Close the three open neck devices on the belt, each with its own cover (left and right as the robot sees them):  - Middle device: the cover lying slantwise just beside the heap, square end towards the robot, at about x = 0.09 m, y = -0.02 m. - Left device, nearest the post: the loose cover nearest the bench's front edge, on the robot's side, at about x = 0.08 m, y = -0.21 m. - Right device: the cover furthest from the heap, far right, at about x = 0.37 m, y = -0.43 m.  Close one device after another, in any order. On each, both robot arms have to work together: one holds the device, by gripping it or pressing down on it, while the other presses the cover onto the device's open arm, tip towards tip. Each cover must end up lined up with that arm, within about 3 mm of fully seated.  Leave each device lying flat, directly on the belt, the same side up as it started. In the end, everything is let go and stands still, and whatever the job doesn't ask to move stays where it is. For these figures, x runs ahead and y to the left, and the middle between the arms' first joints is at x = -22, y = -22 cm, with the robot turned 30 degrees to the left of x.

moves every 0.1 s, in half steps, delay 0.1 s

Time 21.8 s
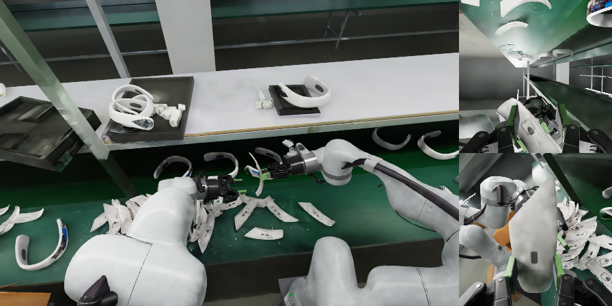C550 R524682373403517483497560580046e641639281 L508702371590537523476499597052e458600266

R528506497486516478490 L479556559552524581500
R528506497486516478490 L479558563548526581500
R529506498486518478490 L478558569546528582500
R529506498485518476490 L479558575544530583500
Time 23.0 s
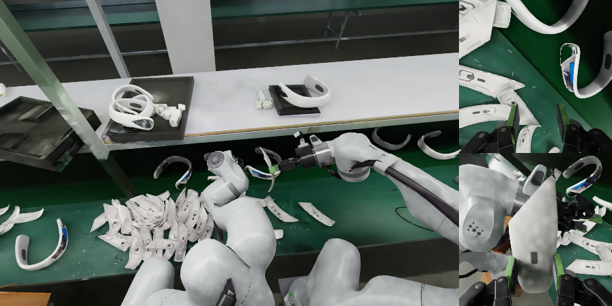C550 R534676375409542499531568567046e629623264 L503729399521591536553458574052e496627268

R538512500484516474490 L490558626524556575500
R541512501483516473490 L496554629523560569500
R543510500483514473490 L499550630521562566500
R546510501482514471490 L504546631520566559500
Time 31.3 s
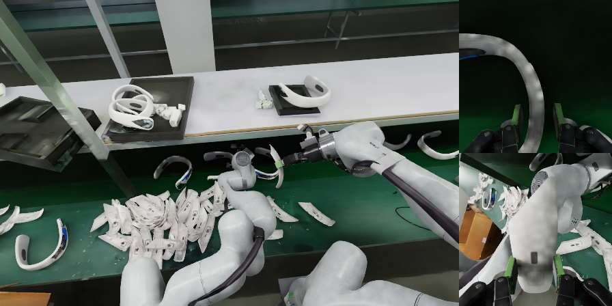C550 R542672378420560508555567550046e618615256 L501764447493584553600504506043e503674303

L496510509
L497504504
hold
L499494498
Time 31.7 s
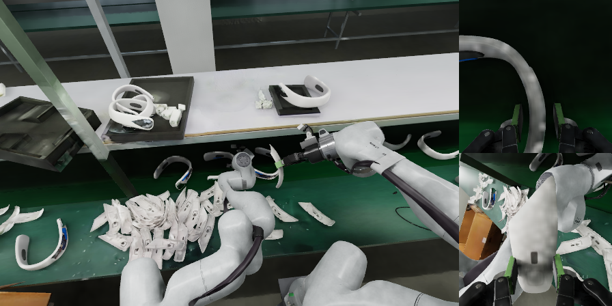C550 R542672378420560508555567550046e618615256 L501766448491584554600506507043e502676304

L499492498
L499492498
L498494496
L500496496
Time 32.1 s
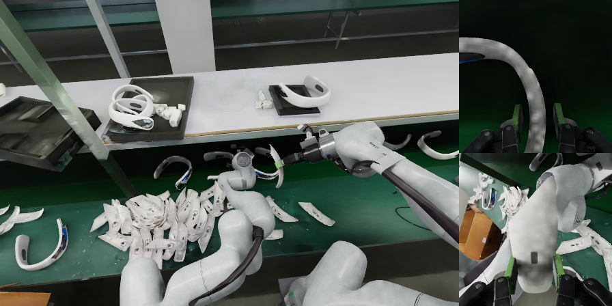C550 R542672378420560508555567550046e618615256 L501766449491583555600506507043e502676304

L502498495
L502500495
L502500495
L501500493
L499500494
L499500494
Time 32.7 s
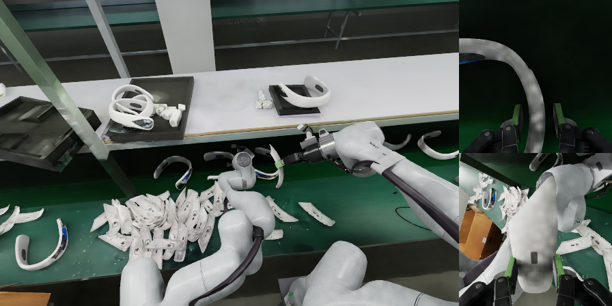C550 R542672378420560508555567550046e618615256 L501765449491583555600506507043e502676304

L497500495
L497500495
L497500495
L498498496
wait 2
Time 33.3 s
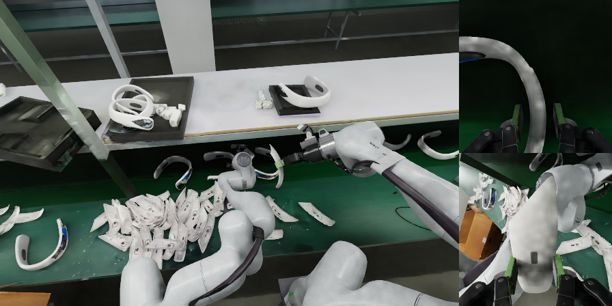C550 R542672378420560508555567550046e618615256 L501765448491583554600506507043e502676304

hold
hold
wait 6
L502502499500502500460
L500502500500502500460
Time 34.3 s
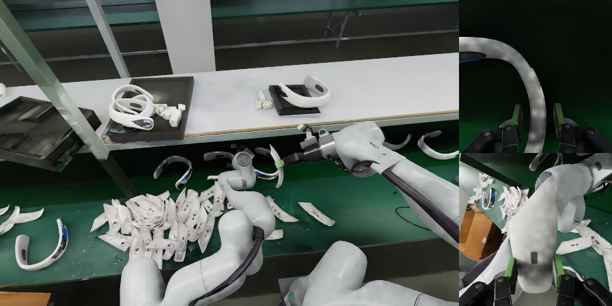C550 R542672378420560508555567550046e618615256 L501765448491584554600506508043e502675304

L502502499500502500460
L500502500500502500472
L500502500500502500480
L500502500500502500480
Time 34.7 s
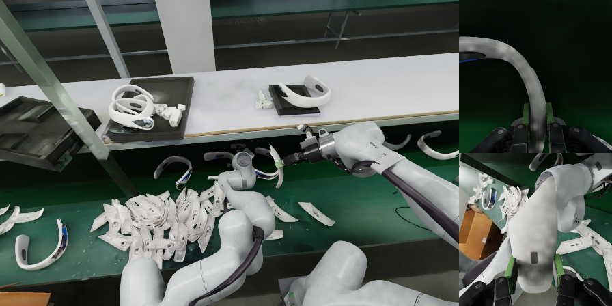C550 R542672378420560508555567550046e618615256 L501765448491584554600506508020e502675304

L500500500500502500480
hold
hold
hold
hold
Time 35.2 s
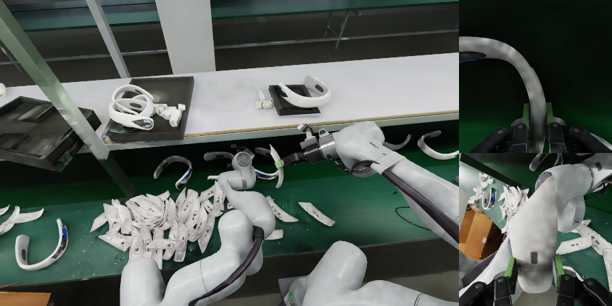C550 R542672378420560508555567550046e618615256 L501765448491584554600506507020e502675304

L499494503
L499486503
R507494501498504496490 L499468503
R513490500499506494490 L500448504
R531480499495514487490 L504424503
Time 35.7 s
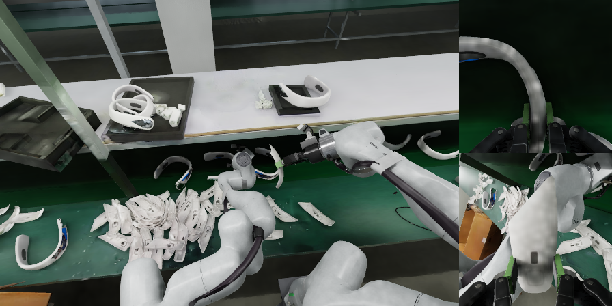C550 R542672378421560508556566550046e617615255 L501764448492584554600506507020e502674304

R546470498491520480490 L506406499503504501490
R554470499490524476490 L519410490506516503490
R555472500490522473490 L532420479510526506490
R550480505493520474490 L541436471514532506490
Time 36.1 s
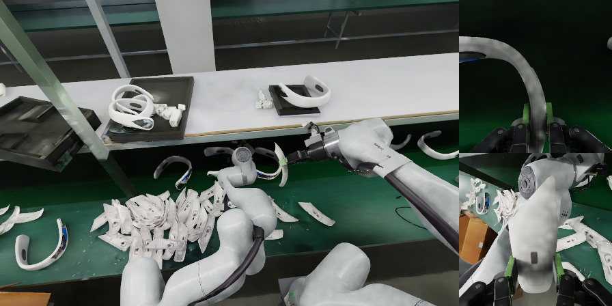C550 R547667376426566514564564542046e613613250 L503753448495583556600506500020e503667301

R544484506494516476490 L548448470518534504490
R539488509493514479490 L548458470517532502490
R536490508494512480490 L542462473516530500490
R536492508495512482490 L541460478515530499490
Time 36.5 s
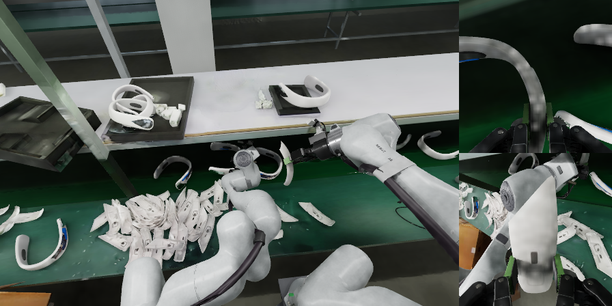C550 R550665376431571516571560537046e609613246 L510748444502579561598509485020e504661297

R534492509495512482490 L538458482515530499490
R534492509495512482490 L538458482514528497490
R533490507495512482490 L540456481514528497490
R534490509496512484490 L542456480513528495490
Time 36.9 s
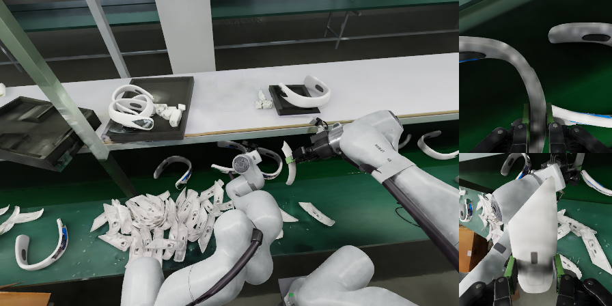C550 R552665376435574518575558533046e607612245 L516745440513576564595510469020e503655295

R534488509496512484490 L543456479513530495490
R536488508495512482490 L547456477513532495490
R536488508497512481490 L550456475512534493490
R537488510496514480490 L557454470511538492490
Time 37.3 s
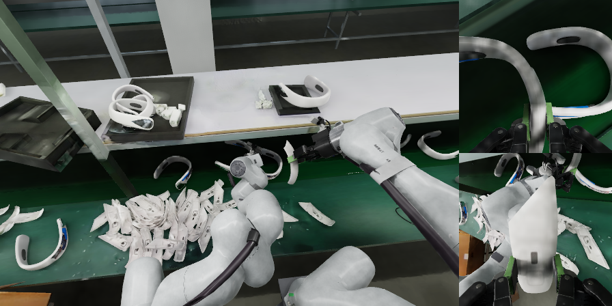C550 R554664377439577519578555530046e605611245 L522741436524572565588512455020e502649293

R537488510496516480490 L561450465510542490490
R537488510496516480490 L563444462511546487490
R540488511496516480490 L564438459510548485490e493460465
R540488511496516480490 L567436455510550481490e490460469
